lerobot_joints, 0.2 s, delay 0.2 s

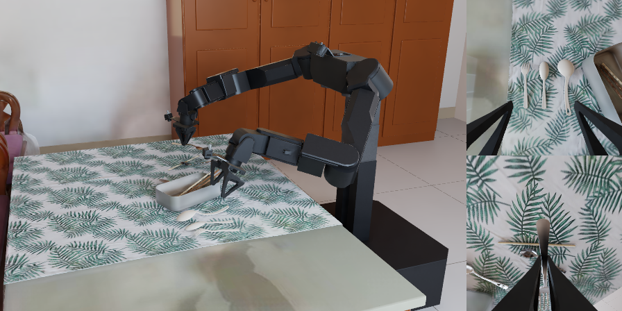R joints -66 37 73 -78 -101 -88 52, 514 -325 85, 8 -13 -99, -78 -63 1, 10. L joints 48 -36 -48 89 48 37 -75, 563 258 127, 49 0 -87, 1 -100 1, 98. Camera 1042 1681 782, -33 -88 -34, -94 35 0
{"right_j1.pos": -66.3, "right_j2.pos": 37.5, "right_j3.pos": 72.7, "right_j4.pos": -77.6, "right_j5.pos": -101.2, "right_j6.pos": -87.7, "right_j7.pos": 51.6, "right_grip.pos": 10, "left_j1.pos": 48.1, "left_j2.pos": -35.9, "left_j3.pos": -47.5, "left_j4.pos": 88.7, "left_j5.pos": 48.2, "left_j6.pos": 36.8, "left_j7.pos": -74.9, "left_grip.pos": 98}

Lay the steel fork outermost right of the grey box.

{"right_j1.pos": -69.3, "right_j2.pos": 36.2, "right_j3.pos": 78.9, "right_j4.pos": -75.6, "right_j5.pos": -102.0, "right_j6.pos": -81.3, "right_j7.pos": 56.0, "right_grip.pos": 0, "left_j1.pos": 48.2, "left_j2.pos": -35.9, "left_j3.pos": -47.7, "left_j4.pos": 88.8, "left_j5.pos": 48.1, "left_j6.pos": 36.8, "left_j7.pos": -74.9, "left_grip.pos": 100}
